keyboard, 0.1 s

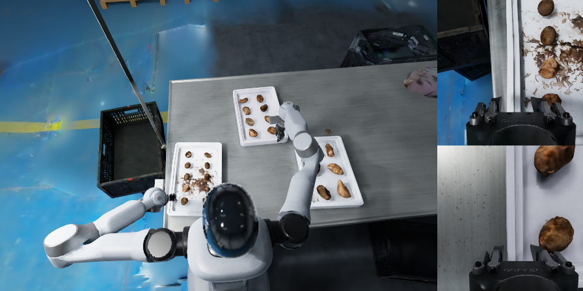R 350 1329 836, 0 100 6, -7 -6 100, 44. L -297 1287 435, 1 94 35, 100 0 -2, 48. Camera 1374, -2 86 51, 100 2 0

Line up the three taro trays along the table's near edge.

R> r15 w1 z5 L> f14
